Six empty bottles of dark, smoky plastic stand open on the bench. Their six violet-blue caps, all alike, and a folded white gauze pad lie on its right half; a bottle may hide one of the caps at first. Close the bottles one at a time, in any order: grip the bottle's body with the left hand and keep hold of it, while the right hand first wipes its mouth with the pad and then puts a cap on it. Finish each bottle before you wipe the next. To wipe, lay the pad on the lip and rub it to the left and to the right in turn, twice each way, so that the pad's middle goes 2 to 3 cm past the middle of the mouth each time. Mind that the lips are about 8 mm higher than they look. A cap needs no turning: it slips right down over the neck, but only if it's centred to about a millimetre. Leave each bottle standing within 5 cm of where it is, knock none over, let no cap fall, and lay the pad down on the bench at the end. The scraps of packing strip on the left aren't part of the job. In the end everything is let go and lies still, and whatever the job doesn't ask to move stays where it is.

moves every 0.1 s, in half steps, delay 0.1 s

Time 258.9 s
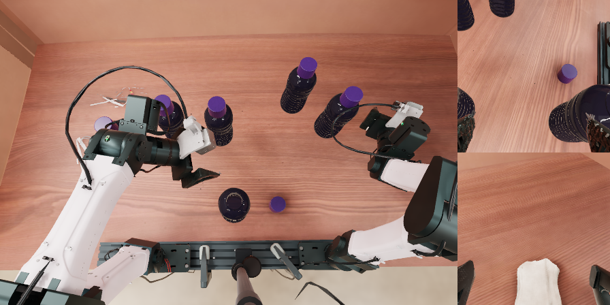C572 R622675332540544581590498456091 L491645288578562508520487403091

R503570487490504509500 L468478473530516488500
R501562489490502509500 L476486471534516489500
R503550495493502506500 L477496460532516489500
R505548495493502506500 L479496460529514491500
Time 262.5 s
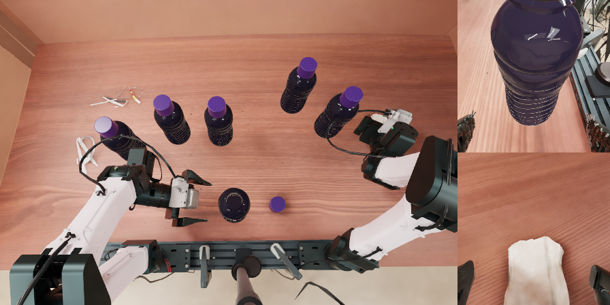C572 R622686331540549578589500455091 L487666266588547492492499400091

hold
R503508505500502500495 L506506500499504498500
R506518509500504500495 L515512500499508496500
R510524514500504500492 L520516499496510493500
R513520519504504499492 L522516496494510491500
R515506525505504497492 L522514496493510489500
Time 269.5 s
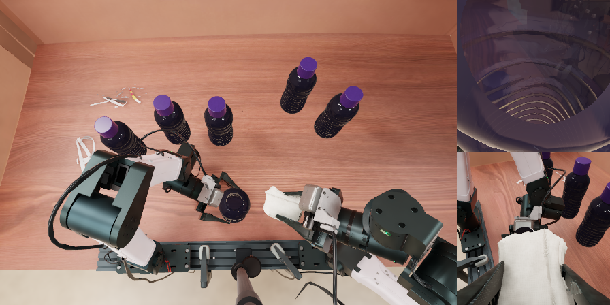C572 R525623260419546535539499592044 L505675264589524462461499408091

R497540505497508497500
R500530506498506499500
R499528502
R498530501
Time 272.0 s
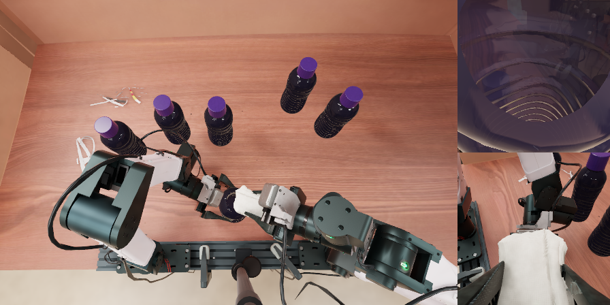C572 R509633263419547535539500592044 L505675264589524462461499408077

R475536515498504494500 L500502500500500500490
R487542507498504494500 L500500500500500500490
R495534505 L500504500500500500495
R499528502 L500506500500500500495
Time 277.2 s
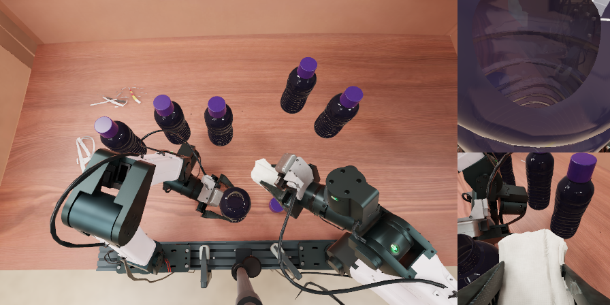C572 R521638280429548551559500581044 L505675264590522462461499408076

R501550574497520495500
R507546550494514493500
R509544551494516493500
R507542560497518497500
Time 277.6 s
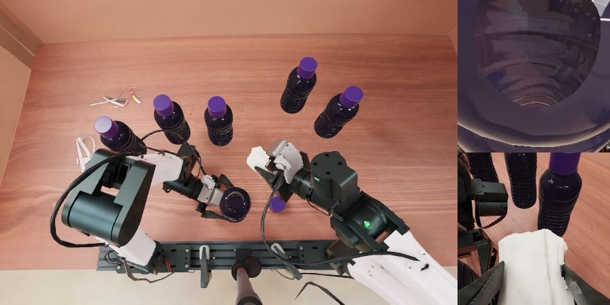C572 R520645289434551556564500576044 L505675264590522462461499408076

R506548569495520497500
R512562569493522496500
R512562571493522496500
R515558564495522495500
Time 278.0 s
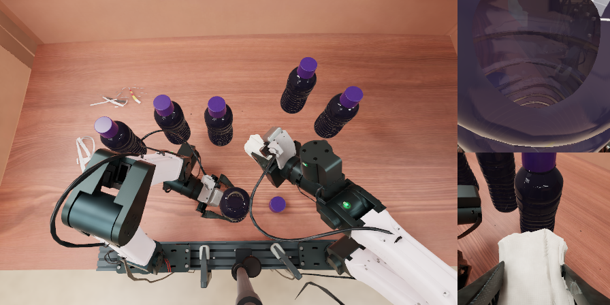C572 R519652301440550562571499570044 L505675264590522462461499408076

R517562564495522495500
R517562566495522497500
R518562561493522498500
R520566561493522498500
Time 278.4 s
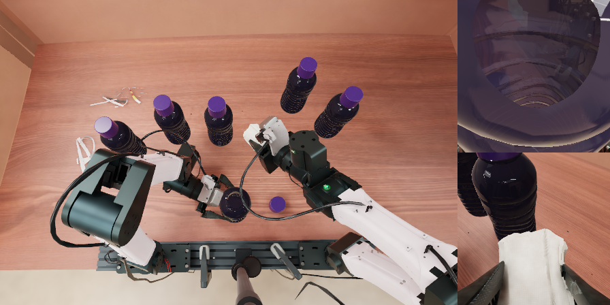C572 R519660310445550567577499564044 L505675264590522462461499408076

R521564565498522499500
R521560558496520499500
R521564557498520499500
R519560563500520500500
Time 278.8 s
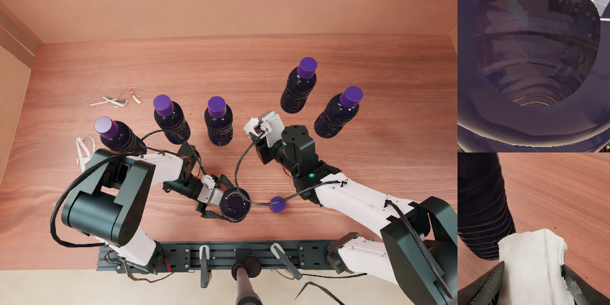C572 R520670320452550572583500556044 L505675264590522462461499408076

R518556555500518500500
R517554551500516500500
R511544549505514503500
R510546545502512501500
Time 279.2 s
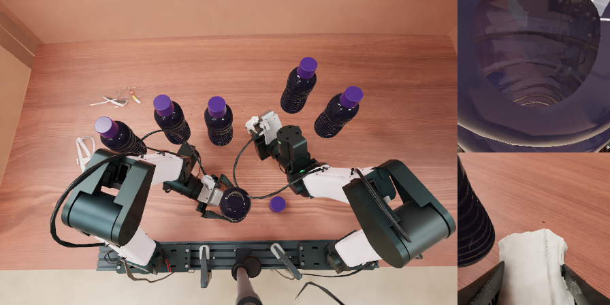C572 R522680325456550575586500551044 L505675264590522462461499408076

R510534537500510500500
R509524533502508501500
R506516531505506503500
R507522525502506501500
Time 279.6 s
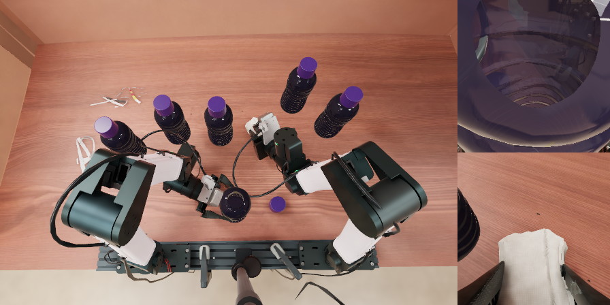C572 R522687327458549576588500548044 L505675264590522462461499408076

R508520523
R508510523
R506510521
R506510523
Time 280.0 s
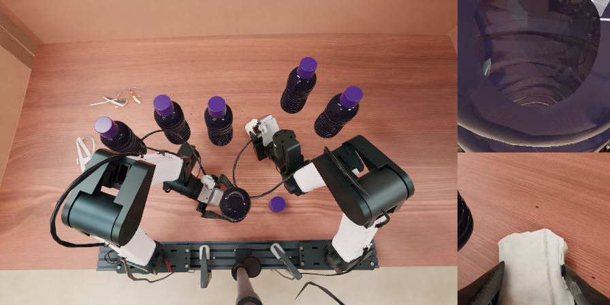C572 R522690327458549576588500548044 L505675264590522462461499408076

R507516521
R506516521
R506510521
R506504521
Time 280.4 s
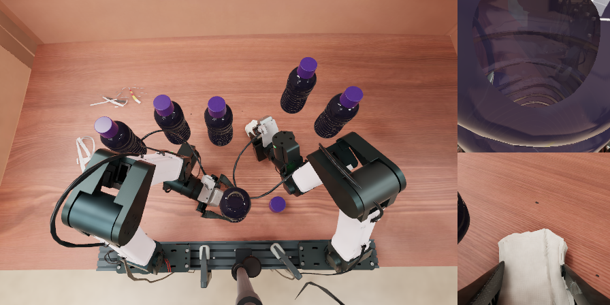C572 R522693327459550576588500548044 L505675264590522462461499408076

R506498523
R506498523
R506498523
R506498523
R505498517
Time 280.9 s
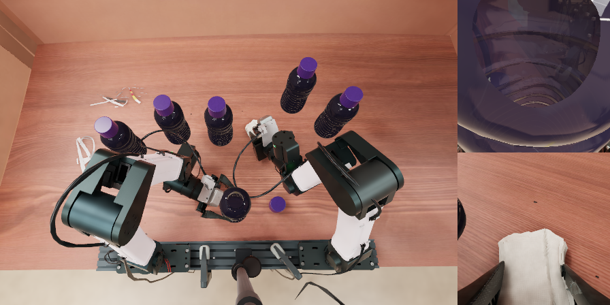C572 R523693329459549577588500547044 L505675264590522462461499408076

R502500508
hold
hold
hold
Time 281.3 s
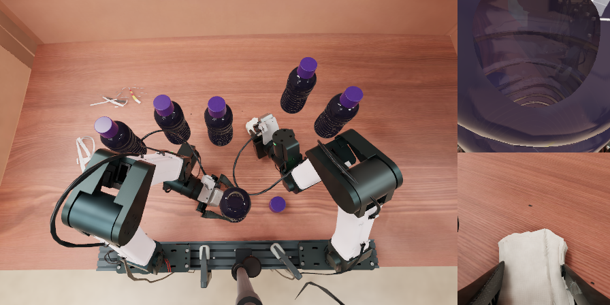C572 R523693330460549577589500546044 L505675264590522462461499408076

hold
hold
R500500500500500500540
R500500500500500500540
R500500500500500500528
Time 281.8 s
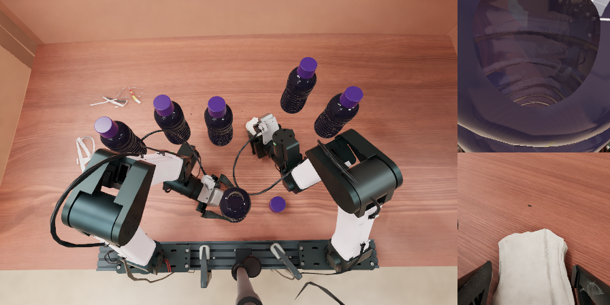C572 R523693330460549578589500546083 L505675264590522462461499408076

R500500500500500500508
hold
hold
hold
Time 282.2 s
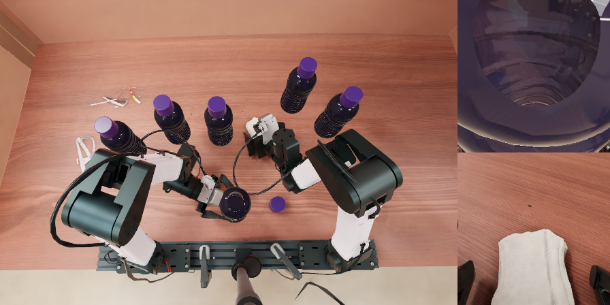C572 R523693330460549578589500546091 L505675264590522462461499408076

hold
R500496500
R500494500
R500472500
R500452500
R503414495502496501500
R504390491504490501500
R510396468502478501500
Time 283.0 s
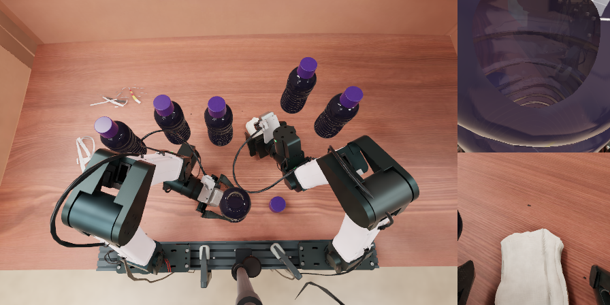C572 R525686329462554575589500545091 L505675264590522462461499408076

R513414445499466498500
R505450447499468498500
R504472427495462497500
R509492409490456492500
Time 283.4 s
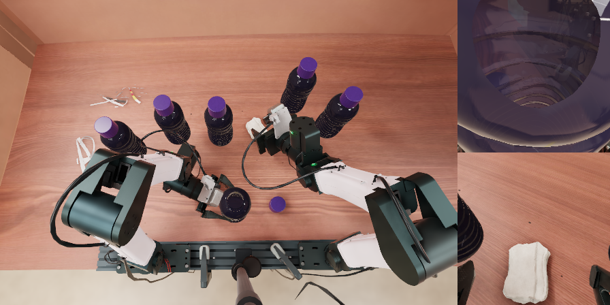C572 R528674325455554572585500553091 L505675264590522462461499408076

R510492419492462494500
R504482420499458496500
R507492407497454495500
R505496416497460497500
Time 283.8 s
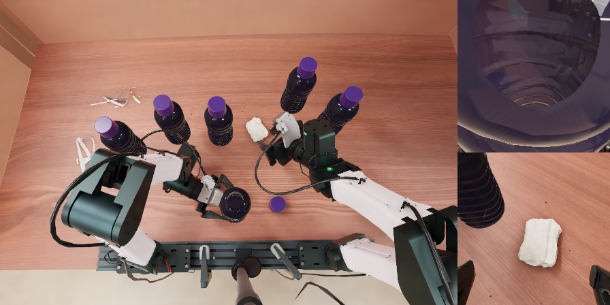C572 R532673313447561559575501566091 L505675264590522462461499408076

R503494415499458498500
R506500405497456497500
R505500416499462498500
R501496417504458501500
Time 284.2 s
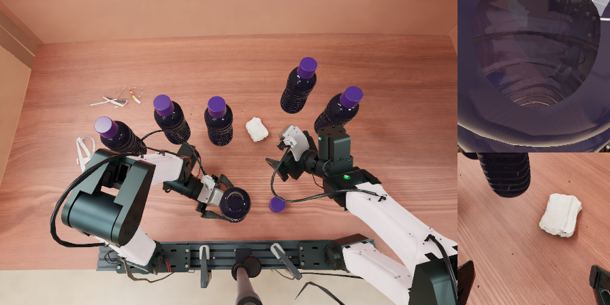C572 R535672303441564548564501577091 L505675264590522462461499408076

R504502406502456499500
R502504419502462501500
R500500419507462502500
R504506406502460501500
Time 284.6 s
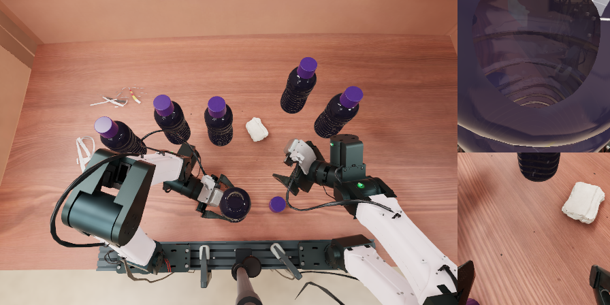C572 R538671293436566538552502585091 L505675264590522462461499408076

R500506421503466503500
R499504426508464506500
R503508415505464505500
R504510406506464507500
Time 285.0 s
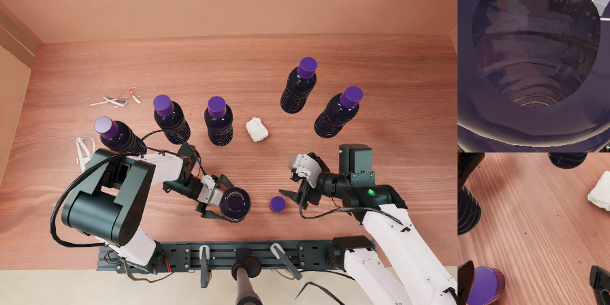C572 R541672283433568529543503590091 L505675264590522462461499408076

R503508410510464508500
R496506437511470510500
R487516450513474509500
R482528453508476508500
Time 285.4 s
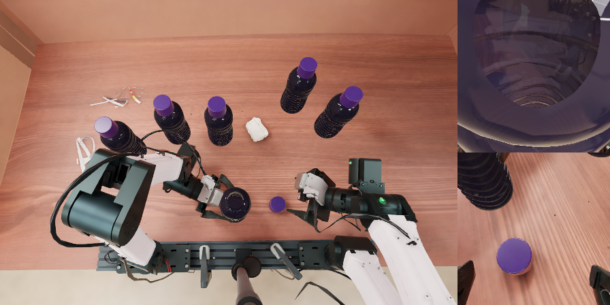C572 R543673272430568522531501595091 L505675264590522462461499408076

R483530451503482510500
R481528466503486510500
R477526477503490510500
R476524479498494509500
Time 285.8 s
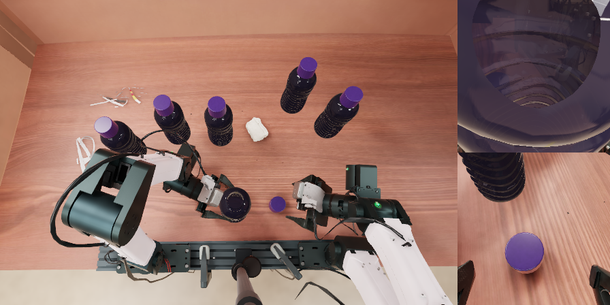C572 R543678269429567520526498597091 L505675264590522462461499408076

R475524474492494508500
R480520472490496509500
R483520473489496507500
R483522473491496506500
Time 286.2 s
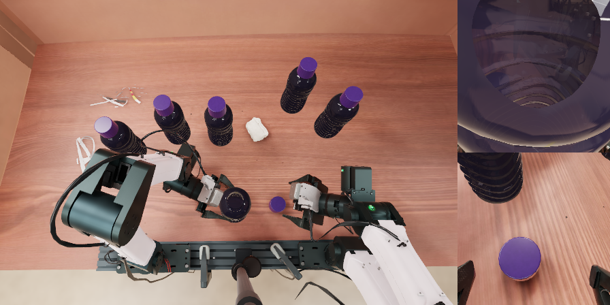C572 R541680270428566522525496597091 L505675264590522462461499408076

R483524473491496506500
R485526473489496505500
R487522472489496505500
R489518472489496505500
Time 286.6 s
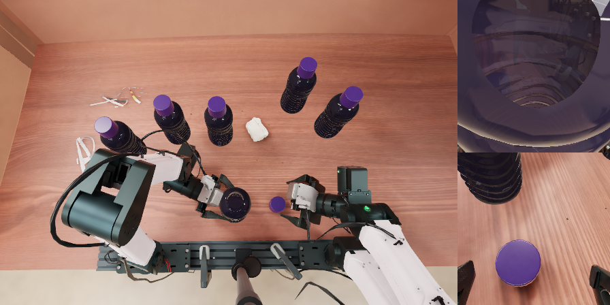C572 R539681271427565521525496597091 L505675264590522462461499408076

R491514471491496504500
R491512473493496504500
R491510473493496504500
R491510473495496503500
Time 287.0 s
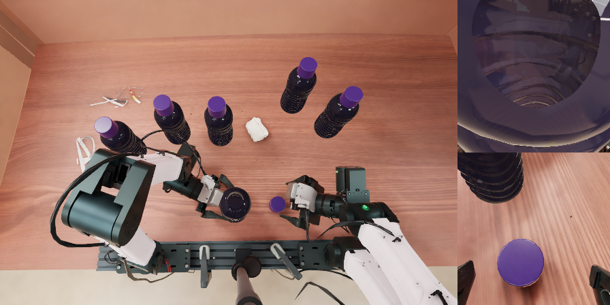C572 R539683269427566519525499597091 L505675264590522462461499408076

R493506481497496503500
R495502487
R496500493
R497500495
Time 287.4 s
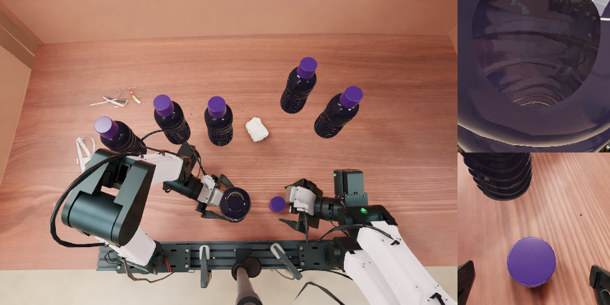C572 R539684268427566518524500597091 L505675264590522462461499408076

R497498495
R499500496
hold
hold
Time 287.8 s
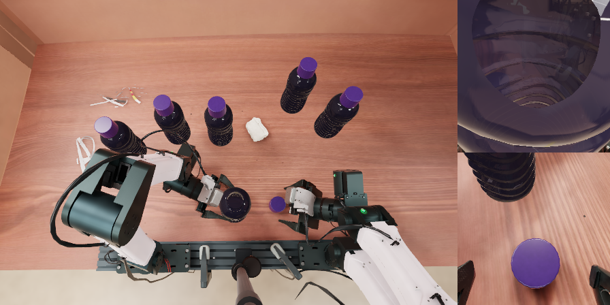C572 R538683267426565517523501597091 L505675264590522462461499408076

hold
R492518502500500500495
R485534504500500500495
R480540503496502499492
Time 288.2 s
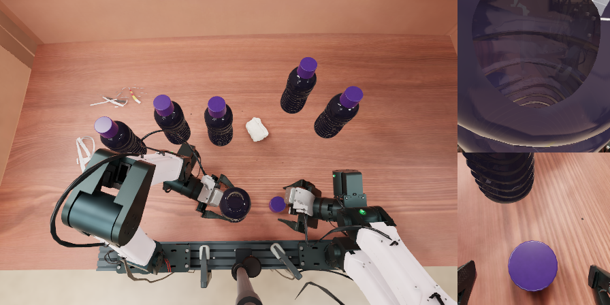C572 R537684268425564519522497598088 L505675264590522462461499408076

R485542498491504496492
R492536500491508496492
R495530503493508496492
R501520504493508496492
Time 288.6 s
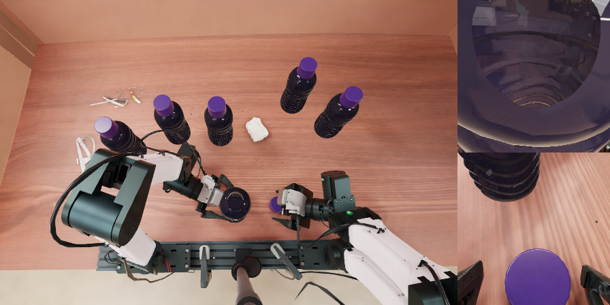C572 R534691267424563517521499598074 L505675264590522462461499408076

R503512503495506495492
R504506507499504496492
R504504507501504496492
R503502510503504495492
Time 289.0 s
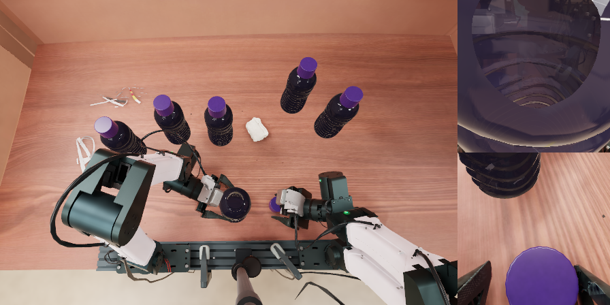C572 R534692267425564515522503597062 L505675264590522462461499408076

R503502510503504497492
R503500510503502497492
R503502503501502498492
R502502501499500498492
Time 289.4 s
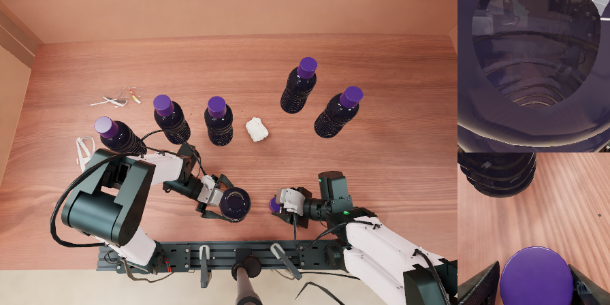C572 R534692268426565517523501597051 L505675264590522462461499408076

R501500502500500500492
R500500500500500500492
R500500500500500500495
R500490500500500500495
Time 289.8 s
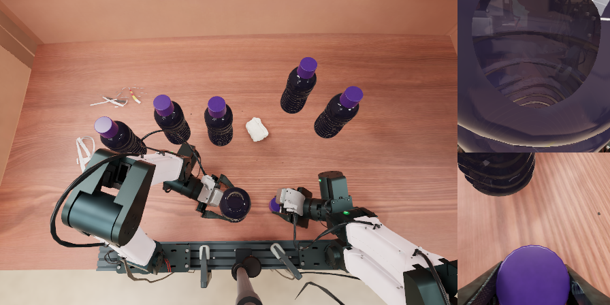C572 R534692268426565517524501597046 L505675264590522462461499408076

R500482500500500500506
R500462506
R497446513
R493424527511500503500
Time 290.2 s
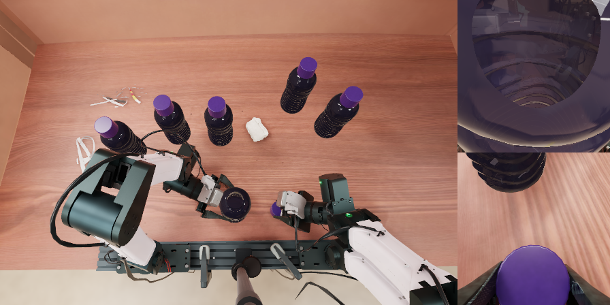C572 R535691264427567513524506597046 L505675264590522462461499408076

R492412531513500503500
R485394529513502503500
R477378529511506503500
R471364524511512503500
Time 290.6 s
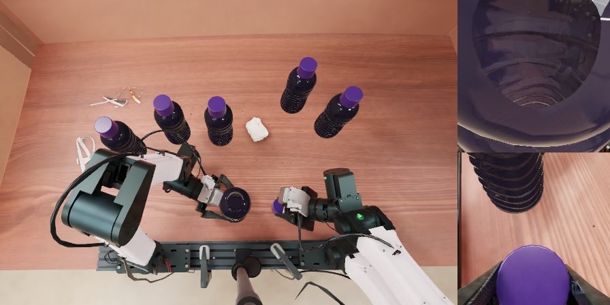C572 R533676266427566515523503597046 L505675264590522462461499408076

R472362518507518502500
R479362506502524501500
R487360497501530502500
R494360491501532504500
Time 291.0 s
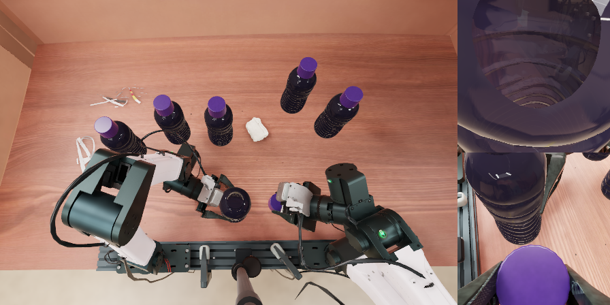C572 R529658265427566520526500596046 L505675264590522462461499408076

R499362490503534503500
R490388494503530503500
R480414501503528503500
R479448507501524502500
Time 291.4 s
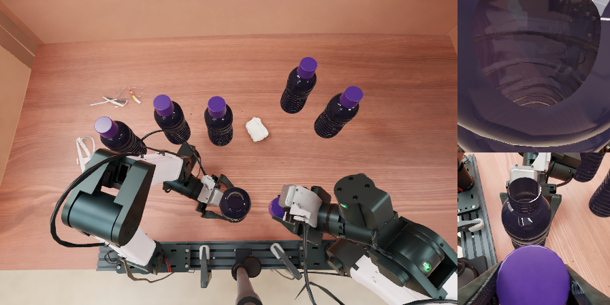C572 R525637259428564526533499594046 L505675264590523462461499408076

R483468515501522502500
R484474519503518503500
R484470517503514505500
R483468515505510505500
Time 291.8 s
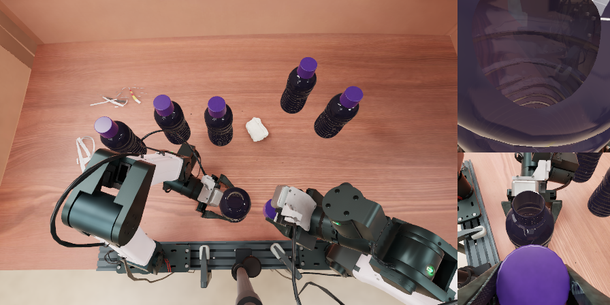C572 R523637259431566528538501592046 L505675264590523462461499408076

R483466513506508507500
R482466509506508507500
R486466508506506507500
R490466511506506507500
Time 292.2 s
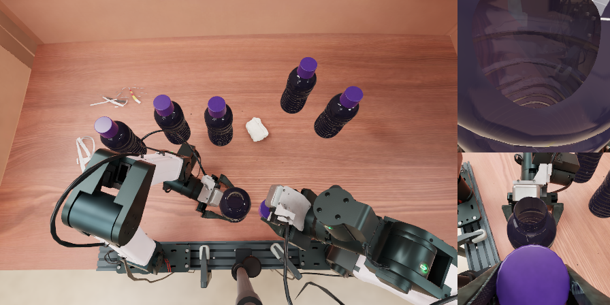C572 R520637259432567529540501592046 L505675264590523462461499408076

R493466512506506507500
R492468510506504509500
R494468508506504509500
R496470507506502507500
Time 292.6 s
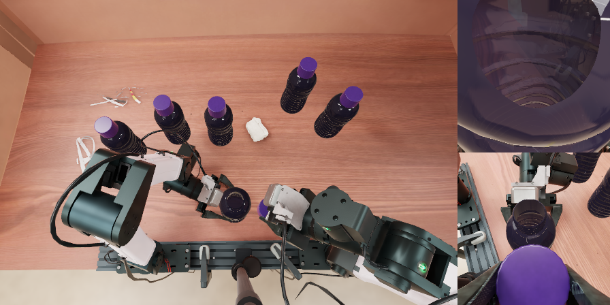C572 R520636260432566530541501591046 L505675264590523462461499408076

R497476505505502505500
R497484505
R499494502
hold
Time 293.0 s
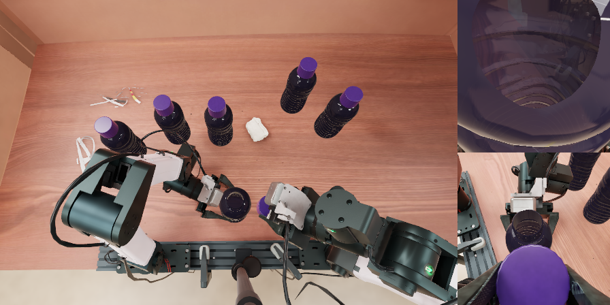C572 R520633261431564532542500591046 L505675264590523462461499408076

hold
hold
R492504500502500506500
R486508502505500511500
R486518502505500513500
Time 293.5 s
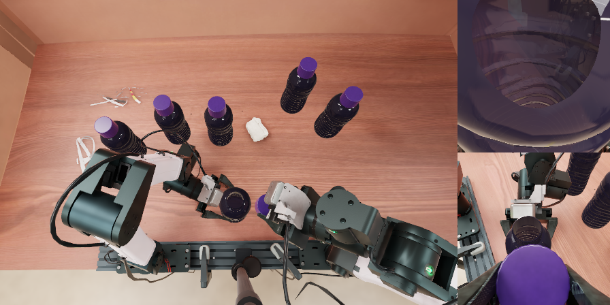C572 R517629261427559534542499591046 L505675264590523462461499408076

R487540499503500512500
R482544501503500512500
R476550502503500512500
R476550502502502508500
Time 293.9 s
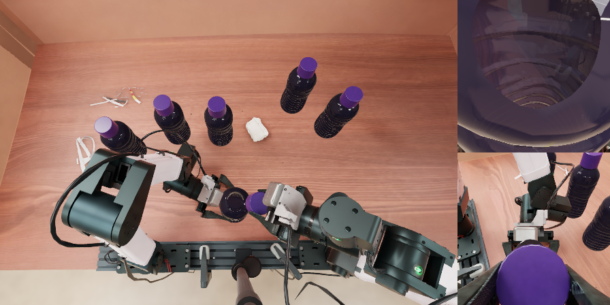C572 R512630262419546537541499591046 L505675264590523462461499408076

R480550503501502502500
R485546504500502500500
R487546505
R489548505497502495500
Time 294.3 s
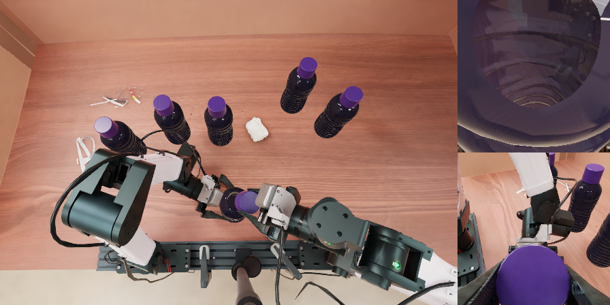C572 R508631263416539538541499591046 L505675264590523462461499408076

R491546504497502495500
R491544504497502497500
R491544504
R497544503497502495500
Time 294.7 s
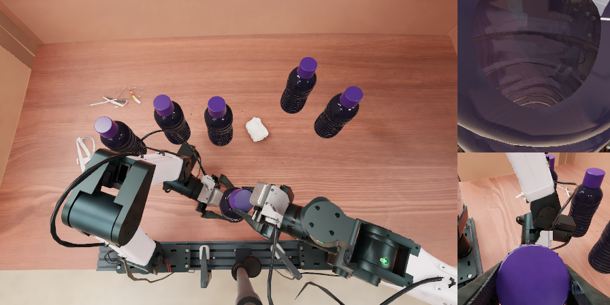C572 R505631264416537539542500591046 L505675264590523462461499408076

R502544501496500493500
R506540498496500493500
R506538498498500492500
R506538498498500492500
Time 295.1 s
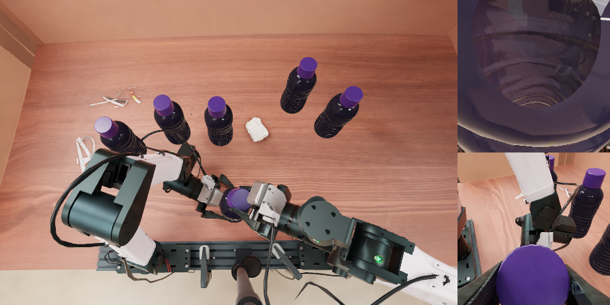C572 R505632265416536539542500591046 L505675264590523462461499408076

R506538498496500493500
R506528498498500492500
R504514499
R502508499
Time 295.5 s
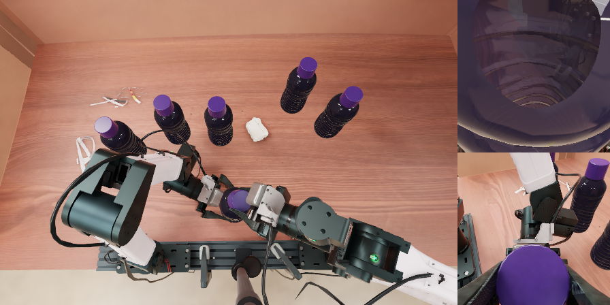C572 R505636264416539539542500591046 L505675264590523462461499408076

R502510499
R502506499
R502504499
hold
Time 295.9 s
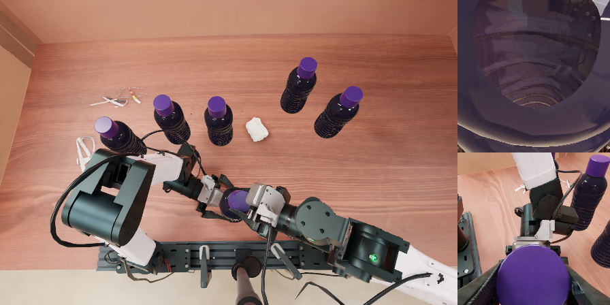C572 R505637264417540539542500591046 L505675264590523462461499408076

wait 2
R493498504
R484494508501500502500
R482498509
R483500506
